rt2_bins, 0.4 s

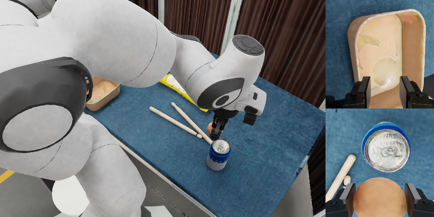R 338 -350 181, 0 6 -100, -94 -33 -2, 45. L 316 210 132, -19 -47 -86, -7 -87 49, 28. Camera -134 -541 889, 47 40 -78, 65 -76 0

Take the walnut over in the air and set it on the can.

0 127 125 128 125 129 128 238 125 135 124 141 135 132 172
